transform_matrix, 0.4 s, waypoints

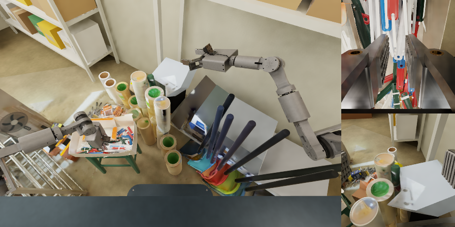R 666 -84 905, 62 69 -37, 75 -66 1, 81. L 418 362 496, 3 3 -100, -100 2 -3, 16. Base. Camera 64 -1 1357, 56 0 -83, 0 -100 0
right matrix: 0.243 0.749 0.617 0.666 0.284 -0.663 0.692 -0.084 0.927 0.007 -0.374 0.905; gripper: 0.081
left matrix: -0.021 -0.999 0.032 0.418 -0.999 0.023 0.035 0.362 -0.035 -0.031 -0.999 0.496; gripper: 0.016
base: 0.000 0.000 0.000

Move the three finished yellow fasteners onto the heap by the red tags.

right matrix: 0.244 0.749 0.616 0.666 0.285 -0.663 0.692 -0.084 0.927 0.007 -0.375 0.905
left matrix: -0.066 -0.982 0.175 0.463 -0.997 0.058 -0.051 0.410 0.040 -0.178 -0.983 0.522; gripper: 0.027
base: 0.000 0.000 -0.002
